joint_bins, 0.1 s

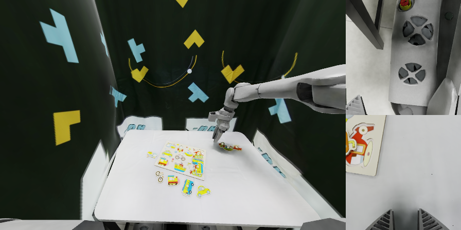R joints 32 -43 -126 -72 38 -24 61, 446 -283 69, 1 12 -99, 99 -13 0, 30. L joints 150 2 0 -146 -14 51 10, -117 216 -151, 24 -1 -97, 12 -99 4, 119. Base. Camera -118 24 598, 86 -1 -51, -1 -100 1

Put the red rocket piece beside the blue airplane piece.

126 127 127 136 126 135 131 63 128 128 128 128 128 128 128 254 128 128 128
